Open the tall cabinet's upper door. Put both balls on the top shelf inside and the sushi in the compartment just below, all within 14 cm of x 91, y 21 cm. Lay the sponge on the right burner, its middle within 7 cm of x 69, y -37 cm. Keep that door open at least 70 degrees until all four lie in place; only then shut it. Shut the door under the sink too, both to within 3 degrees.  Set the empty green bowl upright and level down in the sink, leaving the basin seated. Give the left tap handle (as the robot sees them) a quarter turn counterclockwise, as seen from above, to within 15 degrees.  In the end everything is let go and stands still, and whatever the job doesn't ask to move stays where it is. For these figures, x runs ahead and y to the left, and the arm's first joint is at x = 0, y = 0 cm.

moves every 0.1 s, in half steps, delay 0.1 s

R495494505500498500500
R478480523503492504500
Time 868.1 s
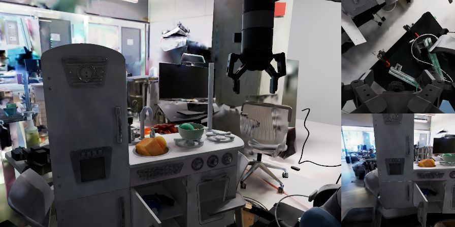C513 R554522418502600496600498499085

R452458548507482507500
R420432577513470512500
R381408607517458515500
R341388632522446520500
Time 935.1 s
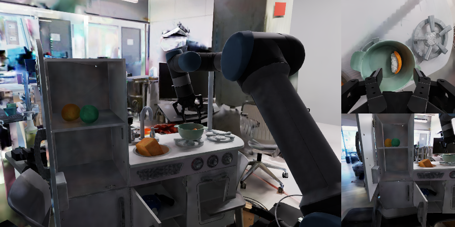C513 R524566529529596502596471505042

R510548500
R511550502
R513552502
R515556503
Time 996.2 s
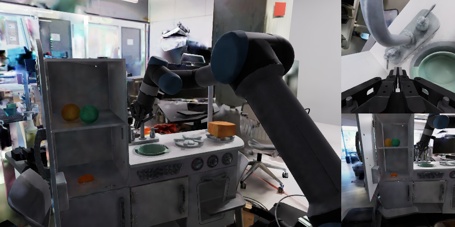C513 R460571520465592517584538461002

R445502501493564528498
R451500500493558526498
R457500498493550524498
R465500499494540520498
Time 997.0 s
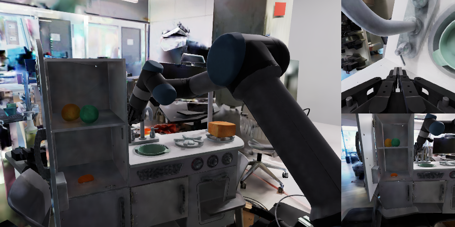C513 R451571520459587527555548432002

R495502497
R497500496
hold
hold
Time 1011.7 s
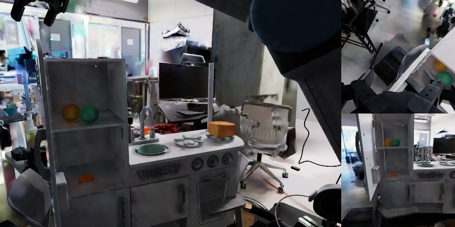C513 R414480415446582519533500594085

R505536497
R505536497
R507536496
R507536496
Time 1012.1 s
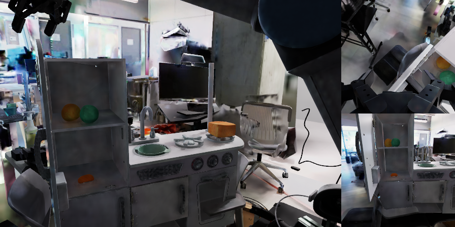C513 R414486415447582519533500594085

R507524496
R510524498
R512524500
R515526501
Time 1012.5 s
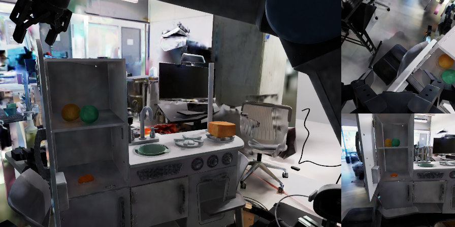C513 R414492415447582519533500594085

R513520502
R522510508500500502491
R530502517500498502491
R537494521500498502491
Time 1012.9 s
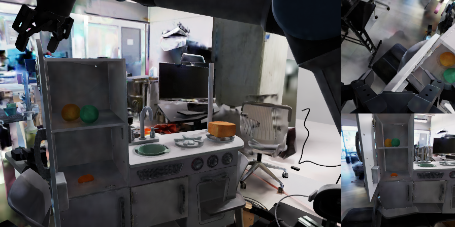C513 R415496415447583519533500594085

R542490526
R544488528
R545488530500500502493
R543488532500500502493
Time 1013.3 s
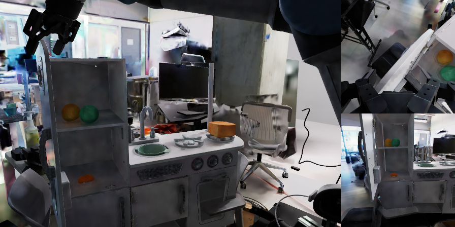C513 R419496419447583518532500595076

R543486532500500502493
R542486535
R542486535
R542486535
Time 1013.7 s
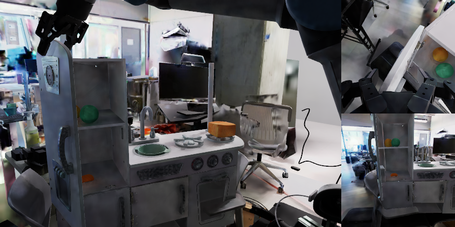C513 R423496423447583518532500595069

R542486535
R539486531
R535486534
R532486537
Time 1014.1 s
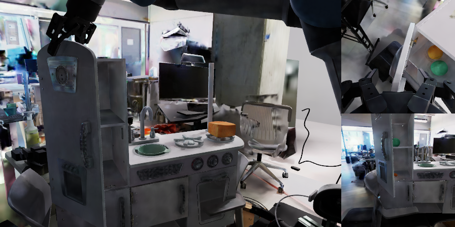C513 R427496427447583518532500595069

R530484539
R529484541
R529486543
R529486543
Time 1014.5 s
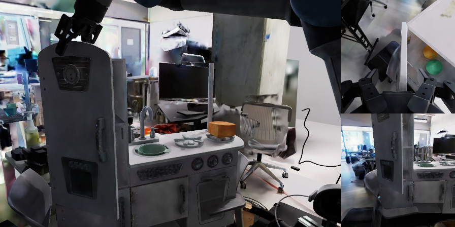C513 R430496432447583518532500595069

R529486543
R525486536
R522486536
R518486537
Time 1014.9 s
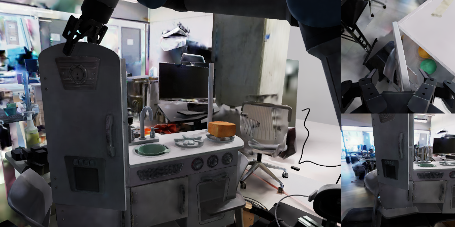C513 R432496437447583518532500595069

R516486542
R513488546
R512492549
R508494551
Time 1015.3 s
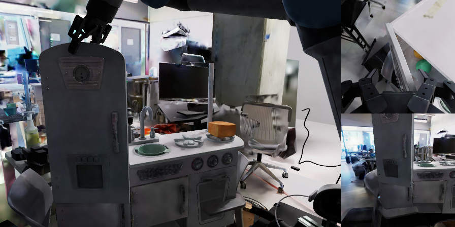C513 R434495442446582518532500595069

R508496551
R506498542
R502498540
R498498541
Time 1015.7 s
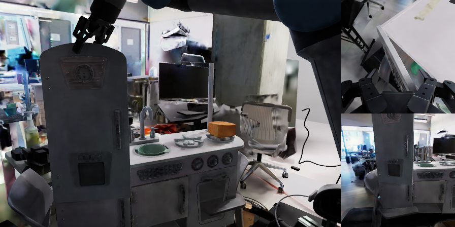C513 R435495447446582518532500595069

R494498544
R493500548
R492500551
R492500551
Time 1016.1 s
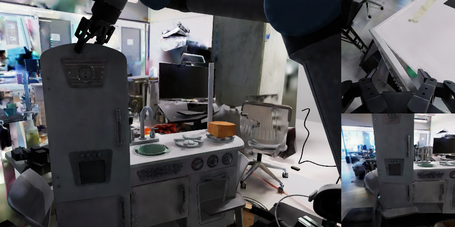C513 R434495452446582518532500595069

R490500551
R494500540
R494500534
R495498527
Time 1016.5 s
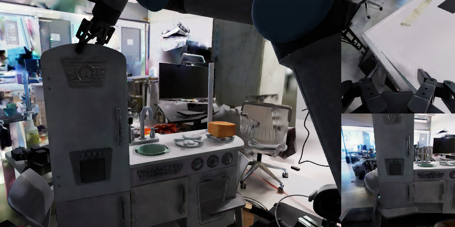C513 R432495457446582518532500595069

R494498522
R496498519
R497500515
R498500513
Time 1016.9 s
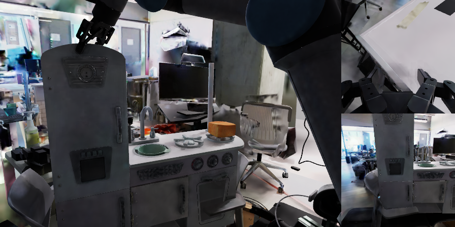C513 R432495459446582518532500595069

R500500508
R499500506
R502466502500500500511
R504432499500500500511
